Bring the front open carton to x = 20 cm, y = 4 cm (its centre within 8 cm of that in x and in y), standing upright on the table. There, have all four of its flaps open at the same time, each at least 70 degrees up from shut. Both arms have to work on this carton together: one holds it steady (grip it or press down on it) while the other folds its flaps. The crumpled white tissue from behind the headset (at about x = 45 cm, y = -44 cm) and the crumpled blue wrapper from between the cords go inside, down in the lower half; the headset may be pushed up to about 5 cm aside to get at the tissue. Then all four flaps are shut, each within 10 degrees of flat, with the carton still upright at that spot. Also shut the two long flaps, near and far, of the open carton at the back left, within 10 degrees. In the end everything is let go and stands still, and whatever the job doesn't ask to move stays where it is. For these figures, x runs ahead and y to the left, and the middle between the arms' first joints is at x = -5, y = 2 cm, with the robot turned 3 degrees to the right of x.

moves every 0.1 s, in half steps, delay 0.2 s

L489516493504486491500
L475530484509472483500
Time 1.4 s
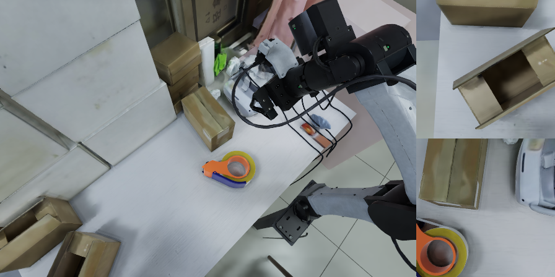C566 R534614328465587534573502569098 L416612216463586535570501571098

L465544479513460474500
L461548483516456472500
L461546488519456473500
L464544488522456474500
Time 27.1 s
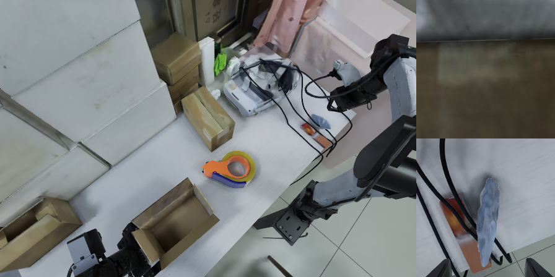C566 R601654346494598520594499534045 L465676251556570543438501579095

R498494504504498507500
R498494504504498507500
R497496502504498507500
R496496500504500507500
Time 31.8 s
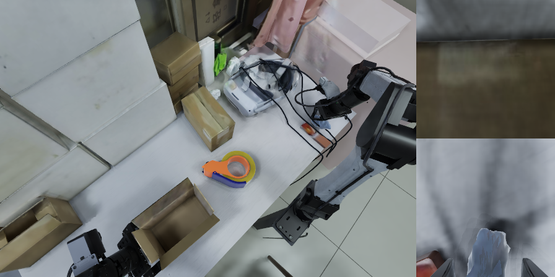C566 R600682352482597515596514526038 L465676251556570544438501579095

R500500500500500500492
R500500500500500500492
R500500500500500500492
R500500500500500500492
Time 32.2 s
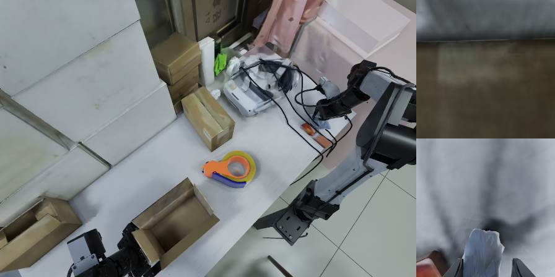C566 R600682352482597515596514526026 L465676251556570544438501579095

R500500500500500500492
R500500500500500500492
R500500500500500500495
R500500500500500500495
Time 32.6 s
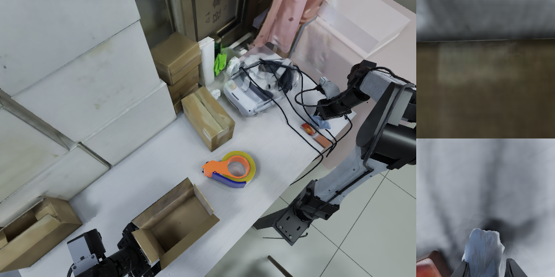C566 R600682352482597515596514526022 L465676251556570544438501579095

R493452492500492500506
R487406485500484500500
R477366481502476499500
R471340477507470496500
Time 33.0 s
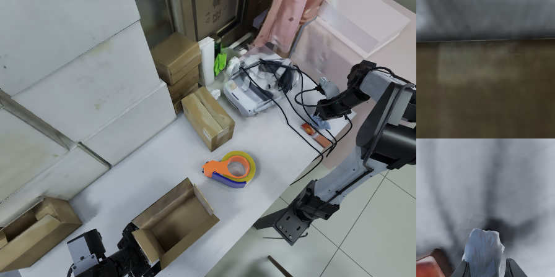C566 R599680350481597512595516527022 L465676251556570544438501579095

R448358456505462497500
R428386435499456498500
R418426425496456500500
R418444429497458499500
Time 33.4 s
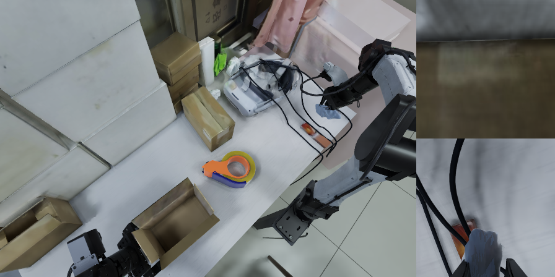C566 R593659349481597514590511543022 L465676251556570544438501579095

R424456435499460498500
R448472449499472498500
R451478450499472498500
R447478447501472497500
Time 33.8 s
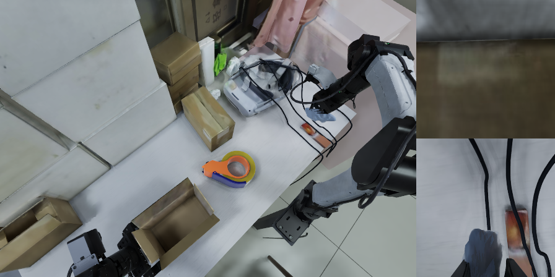C566 R580653340479597509579511560022 L465676251556570544438501579095

R431472440502466499500
R453474453503474498500
R455474454503476498500
R449478451501474497500
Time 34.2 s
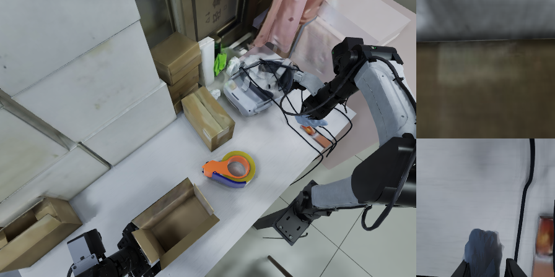C566 R570650334478597507569511571022 L465676251556570544438501579095

R433474444501468497500
R455478454501476497500
R460478454501480497500
R453478451500478496500
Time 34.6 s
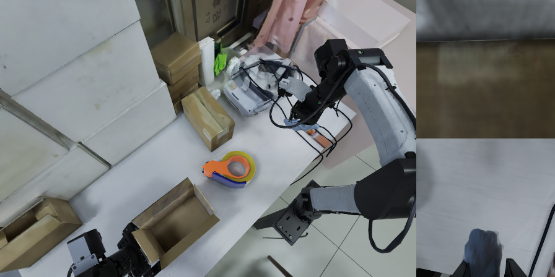C566 R560647328477597504556510582022 L465676251556570544438501579095

R438476443502472495500
R461478455502482496500
R467478459504484495500
R462478457504482495500
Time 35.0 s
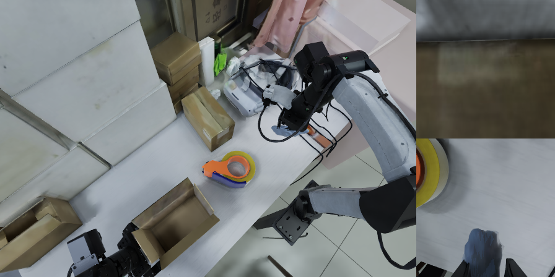C566 R549645322476597500542510590021 L465676251556570544438501579095

R444474449504474495500
R463476463504482495500
R467474466507484496500
R461472464510482497500
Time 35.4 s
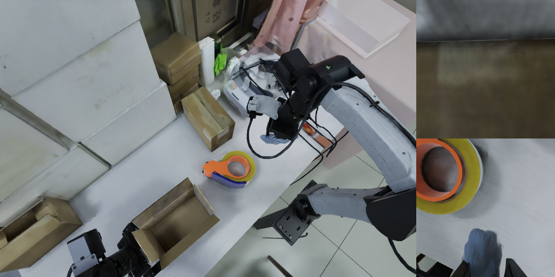C566 R540644314478597496529511595021 L465676251556570544438501579095

R445472455510476497500
R464474470509484500500
R465476471509486500500
R461480467509484500500
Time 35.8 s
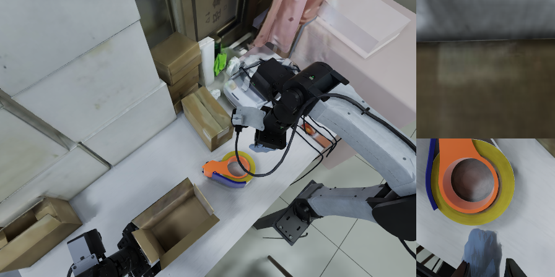C566 R531642307479598494515510598021 L465676251556570544438501579095

R443478456509474500500
R460482474507484501500
R459486477507486501500
R454488471510482501500
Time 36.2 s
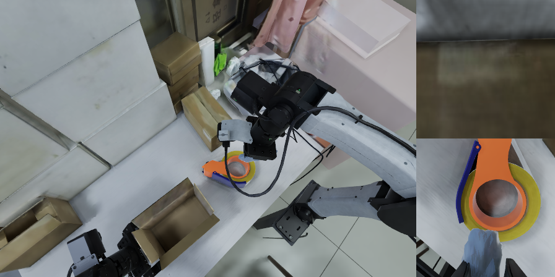C566 R523641299480598491501509600021 L465676251556570544438501579095

R437486458511474503500
R452484477510484506500
R452484481510486506500
R447484475510482506500
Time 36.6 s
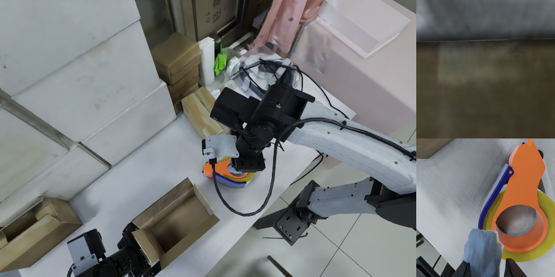C566 R516641291482598489488509599021 L465676251556570544438501579095

R432486461510474506500
R450488473510480506500
R449488476510482506500
R446484473510480506500
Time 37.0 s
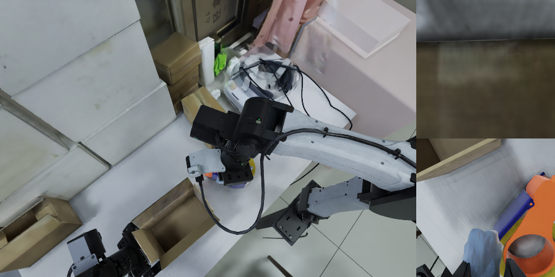C566 R507642284483598488475508596021 L465676251556570544438501579095

R432484461508474507500
R448486474508482507500
R451488475508480507500
R444486470508478507500
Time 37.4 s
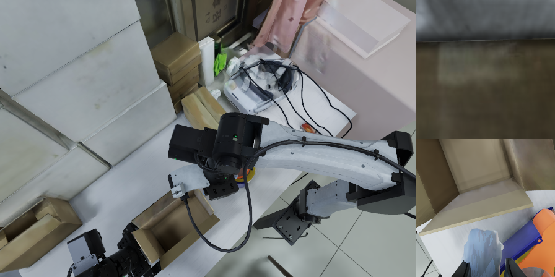C566 R499642277485598487463507593021 L465676251556570544438501579095

R434484461508472507500
R449488471508476507500
R461488481507480505500
R469488486507482505500
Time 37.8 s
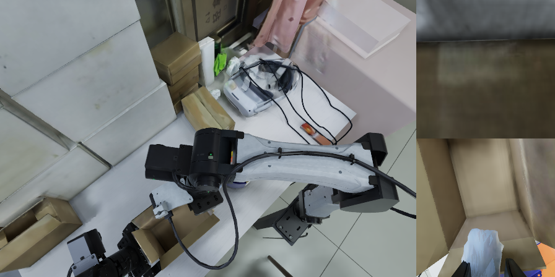C566 R490642270485598486452506588021 L465676251556570544438501579095

R466486485507482505500
R472490486507484505500
R476488491506486503500
R481488495506488503500
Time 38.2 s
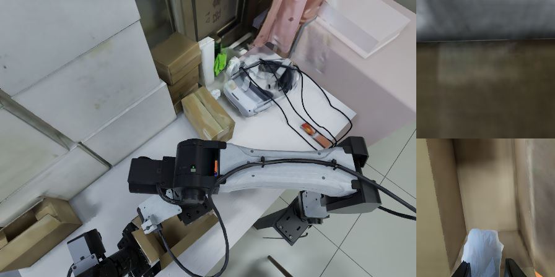C566 R485642265485598485445505584021 L465676251556570544438501579095

R483488498506490503500
R487490498506490503500
R486490496506490503500
R485488497506490503500
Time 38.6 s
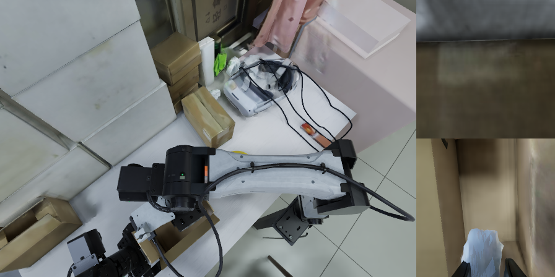C566 R482642263486598485442504581021 L465676251556570544438501579095

R488488500506492503500
R494490506506494503500
R498490508506496503500
R499490510506496503500
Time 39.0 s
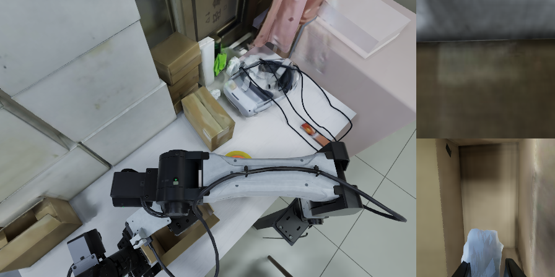C566 R480642262486598484439504579021 L465676251556570544438501579095

R499490510506496503500
R499490510506496503500
R498490508505498504500
R497492506
R498494504
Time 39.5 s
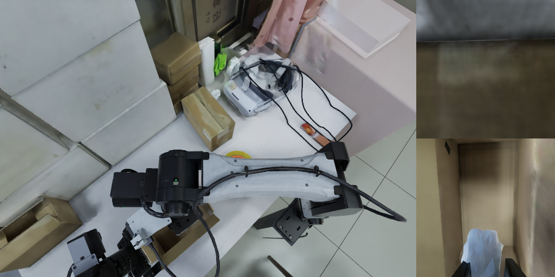C566 R480641262486598486438502579021 L465676251556570544438501579095

R499494503
R498494501
hold
hold
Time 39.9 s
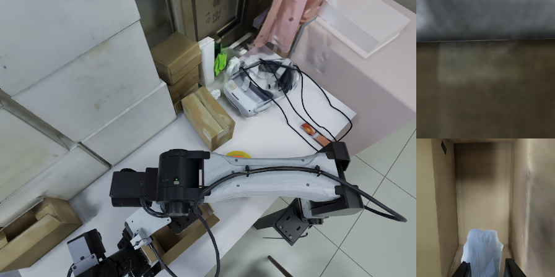C566 R480641263485598487438501578021 L465676251556570544438501579095

hold
R502528499
R502558499
R503586501
R496562500
R487556501500500509500
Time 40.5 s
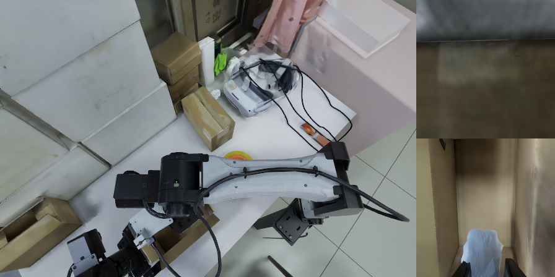C566 R482649263489599487438503578021 L465676251556570544438501579095

R484558500500500512500
R491566500500500509500
R493566499499500507500
R487554501500500509500
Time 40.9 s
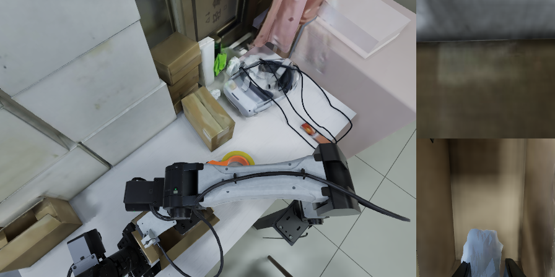C566 R482660263489599487438503578021 L465676251556570544438501579095

R487546501500500509500
R488542500499500507500
R493536499
R496534500
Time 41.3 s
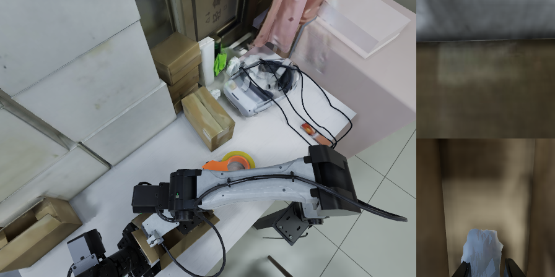C566 R481667263486598487438502578021 L465676251556570544438501579095

R500532500
R502534499
R504536500
R504536500
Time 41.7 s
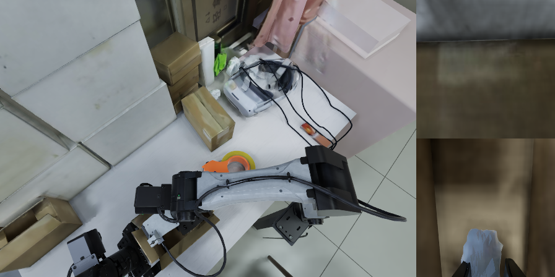C566 R480669263485598487438501578021 L465676251556570544438501579095

R504538500
R504534500
R506530499
R507528501
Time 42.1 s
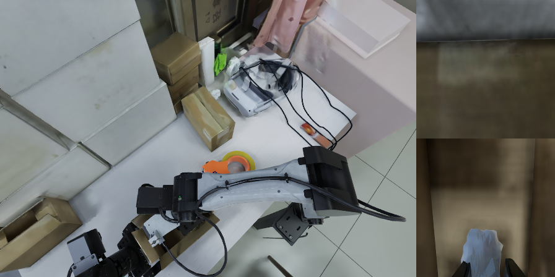C566 R480671263483598487438500578021 L465676251556570544438501579095

R509526500
R509526500
R512526500499500494500
R509522500
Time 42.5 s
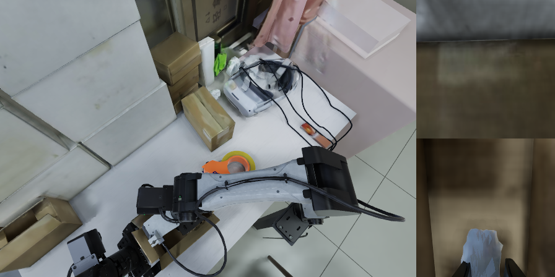C566 R480672263483598487438500578021 L465676251556570544438501579095

R504512500
hold
hold
hold
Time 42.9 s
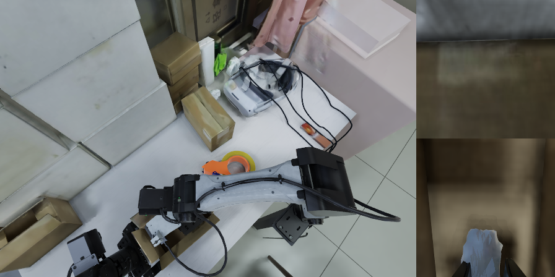C566 R481675263486598487438501578021 L465676251556570544438501579095

hold
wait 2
R501500497500500500517
R501500497500500500517
R502500499500500500511
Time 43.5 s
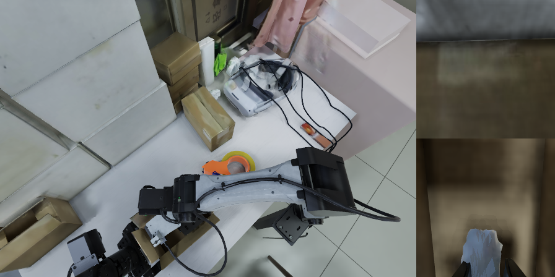C566 R481675263485598487438501578024 L465676251556570544438501579095

hold
hold
hold
R501458502
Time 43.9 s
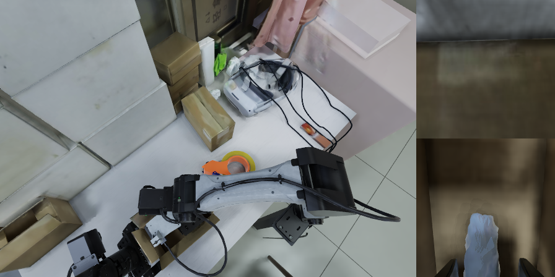C566 R481675263486598486438502578037 L465676251556570544438501579095

R499416503
R497372502
R497346502
R514350513
R532360523501504497500
R547402547502508496500
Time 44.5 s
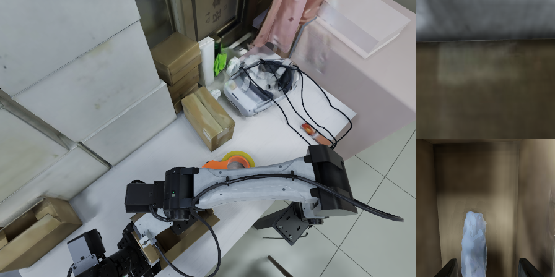C566 R477656263482597486437499578037 L465676251556570544438501579095

R556438570502512496500
R556462583502514499500
R550472584502514503507
R545476580503512505507
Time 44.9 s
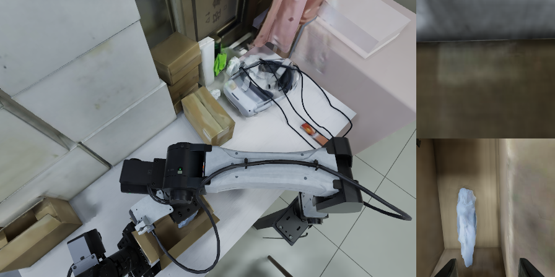C566 R481645272482598488443499582037 L465676251556570544438501579095

R540476578502510508500
R528476553502506508500
R526478554503506510500
R526478559501508511500
